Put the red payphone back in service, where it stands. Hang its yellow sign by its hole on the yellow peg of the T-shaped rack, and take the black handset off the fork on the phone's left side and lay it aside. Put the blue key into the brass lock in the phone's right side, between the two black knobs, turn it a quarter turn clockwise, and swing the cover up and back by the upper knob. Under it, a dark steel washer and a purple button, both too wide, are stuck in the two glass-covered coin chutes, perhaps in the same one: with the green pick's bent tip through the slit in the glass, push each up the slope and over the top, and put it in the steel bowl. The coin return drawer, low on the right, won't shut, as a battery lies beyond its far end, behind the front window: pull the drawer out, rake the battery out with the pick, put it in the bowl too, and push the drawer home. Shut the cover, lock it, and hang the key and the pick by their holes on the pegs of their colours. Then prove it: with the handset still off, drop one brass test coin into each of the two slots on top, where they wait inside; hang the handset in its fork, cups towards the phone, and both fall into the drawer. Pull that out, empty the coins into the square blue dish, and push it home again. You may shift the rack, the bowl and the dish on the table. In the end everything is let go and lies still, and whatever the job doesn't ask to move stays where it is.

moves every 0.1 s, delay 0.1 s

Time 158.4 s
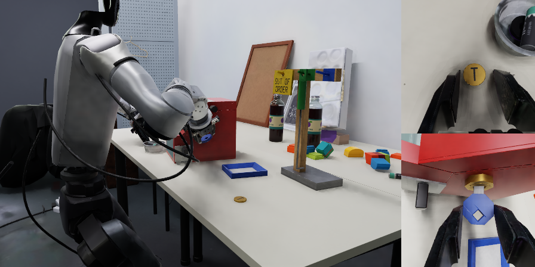C511 R501547464517565574586453522034e483519385 L457565526556572459442498418037e400513512

R501496501514499449490
R500496500514499448490
R500496500514499448490
R499495500514499447490
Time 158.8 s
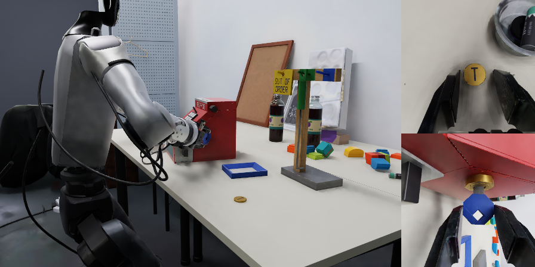C511 R502547464550527583536407508034e476523381 L457565526556572459442498418037e400513512

R499496500508499465490
R499497500503499482490
R498497500501499495490
R498497500
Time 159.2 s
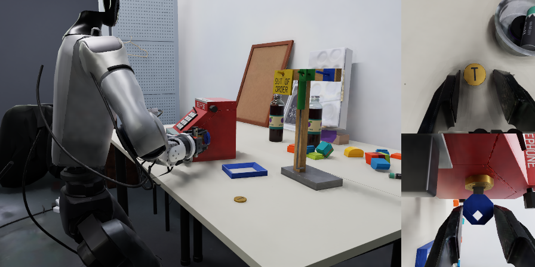C511 R502547465554500584501400500034e473527384 L457565526556572459443498418037e400513512

R498498500
R498498500
R499498500
R499498500
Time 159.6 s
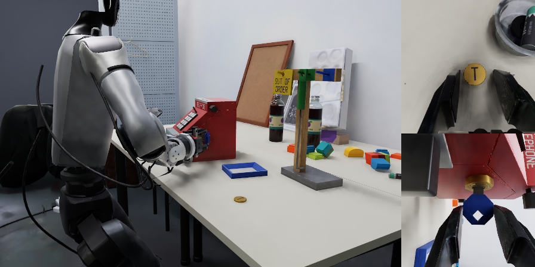C511 R502547464554500584499400500034e473527383 L457565526556572459443498418037e400513512

R499498500
R499498500
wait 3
R502499492500500502490 L500500500500500501482
R504499483499500504490 L500500500500500501482
R507498478499500504490 L500500499500500500491
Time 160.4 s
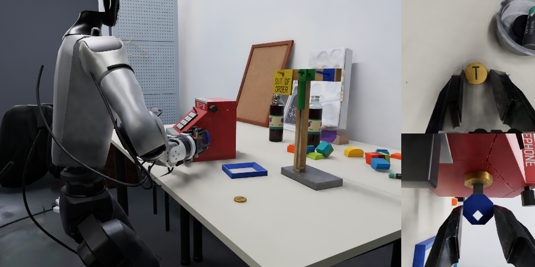C511 R502546462554500584499400501034e473525382 L457565527556573460443498418027e400513512

R509497477498500502490 L500500499500500500495
R521484472486500498490 L503483496503505498495
R531474465474500495490 L505466493505511497495
R536464464468500492490 L513460486511522493505
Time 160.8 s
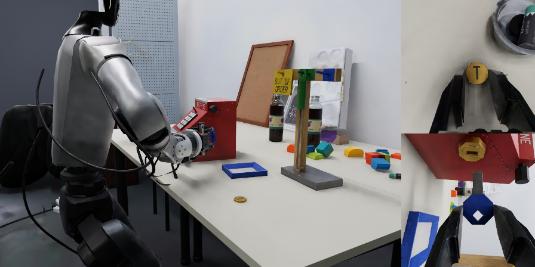C511 R507542452553507584496401511034e474514374 L456562526554574460441499420025e399511512

R535462466468500492490 L520464481516530490500
R537465464466501492490 L520471478520534489500
R538466462465501492490 L519472478523535489500
R540469460465501492490 L518473478524534488500
